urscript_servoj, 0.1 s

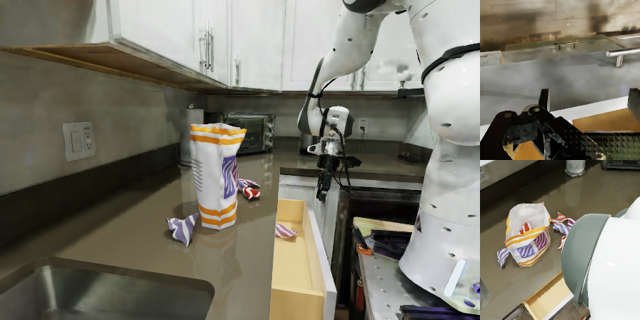R joints -29 20 -28 -140 39 140 -97, 247 -344 -13, 10 27 -96, -15 96 26, 79. Camera 236 538 309, 35 -91 -21, -93 -36 2
servoj([-0.5011, 0.3556, -0.4881, -2.4359, 0.6787, 2.4481, -1.6857])
rq_move(24)

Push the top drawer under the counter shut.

servoj([-0.5614, 0.4283, -0.4479, -2.4013, 0.7310, 2.4104, -1.8089])
rq_move(23)
